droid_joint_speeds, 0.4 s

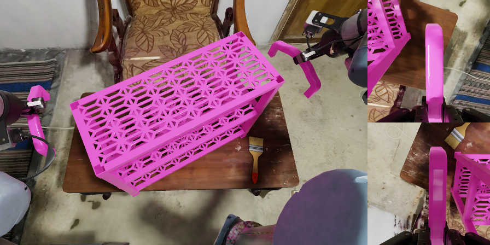R joints 58 -86 103 -120 -69 -57, 593 -406 409, 38 19 -91, -46 89 0, 19. L joints 69 -119 128 -119 -75 -34, 411 360 421, 40 13 -91, -29 96 0, 19. Camera 135 -35 943, 42 -1 -91, -2 -100 0

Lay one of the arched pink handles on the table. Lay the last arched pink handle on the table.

[-0.01, 0.05, 0.10, -0.14, 0.00, -0.01, 1.00, 0.09, 0.08, 0.12, -0.23, -0.06, 0.15, 1.00]
